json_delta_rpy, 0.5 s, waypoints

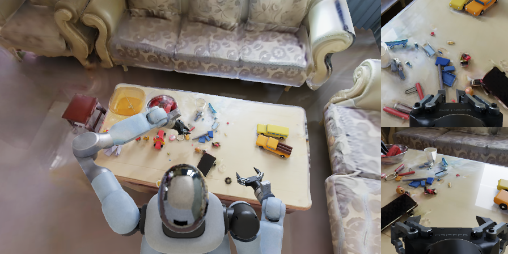R 302 -327 153, 79 22 -57, 27 -96 0, 103. L 533 -17 162, 15 -54 -83, -95 -30 2, 21. Camera -114 -12 1373, 49 -1 -87, 0 -100 1

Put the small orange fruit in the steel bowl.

{"left": {"position": {"x": -19.9, "y": -17.3, "z": -28.3}, "rotation": {"roll": 0.9, "pitch": -0.4, "yaw": -9.5}, "grip": 0.38}}
